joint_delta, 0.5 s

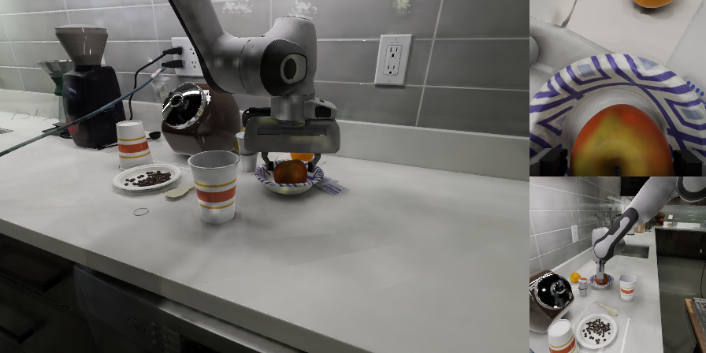R joints -11 38 -2 -105 2 142 11, 630 -145 50, 0 0 -100, 34 -94 0, 76. Camera 52 -349 296, 83 38 -41, 42 -91 0

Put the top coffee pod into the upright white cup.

R553427516526484391549502
